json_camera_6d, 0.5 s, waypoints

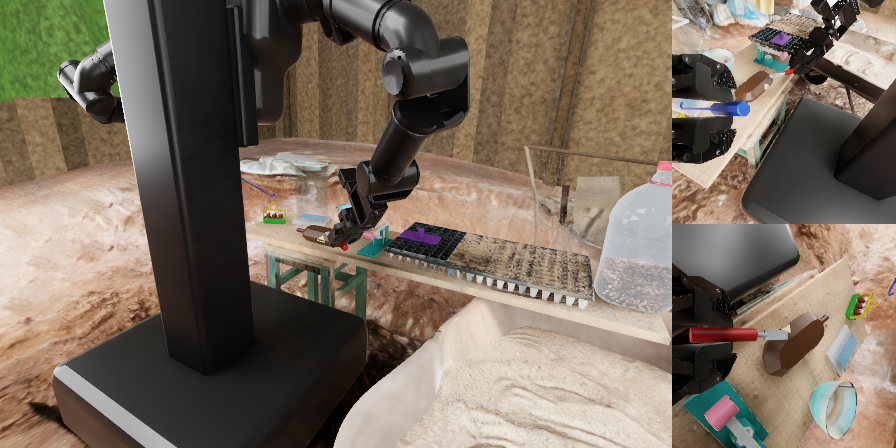R 13 52 1052, -29 46 84, 91 -14 39, 18. L -343 -172 1149, 63 78 2, -76 61 24, 17. Camera 447, 0 -95 -32
{"right": {"position": [0.013, 0.052, 1.052], "rotation": [-0.293, -0.879, 0.377, 0.912, -0.138, 0.387], "gripper": 0.018}, "left": {"position": [-0.343, -0.172, 1.149], "rotation": [-0.173, 0.164, -0.971, -0.760, 0.605, 0.237], "gripper": 0.017}}

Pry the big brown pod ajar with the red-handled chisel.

{"right": {"position": [0.013, 0.052, 1.052], "rotation": [-0.294, -0.879, 0.376, 0.912, -0.139, 0.387], "gripper": 0.000}, "left": {"position": [-0.338, -0.113, 1.214], "rotation": [-0.563, 0.490, -0.666, -0.599, 0.313, 0.737], "gripper": 0.000}}
